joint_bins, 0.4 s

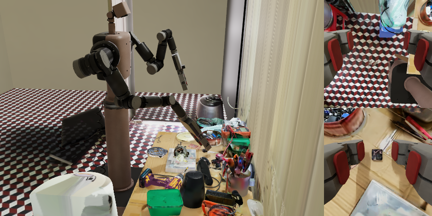R joints -69 109 -144 50 -13 -46 -147, 578 -63 42, 51 29 -81, 50 -87 0, 61. L joints -128 -95 112 -127 -5 147 -27, 431 413 288, 32 -1 -95, -1 -100 0, 106. Camera 484 -1778 915, -10 93 -34, 99 10 0

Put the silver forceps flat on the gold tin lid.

128 119 117 153 138 110 130 205 128 128 128 128 128 128 128 255
